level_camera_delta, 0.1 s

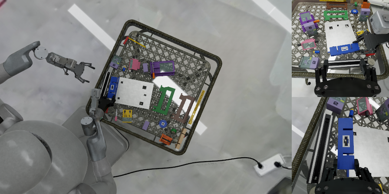R -204 1427 144, 32 69 65, 95 -28 -16, 36. L -296 1308 252, 81 50 -31, -36 1 -93, 69. Camera 1491, 0 99 10, 100 0 0

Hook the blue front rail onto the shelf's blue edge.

R503509497500501497464 L500500500500500500500
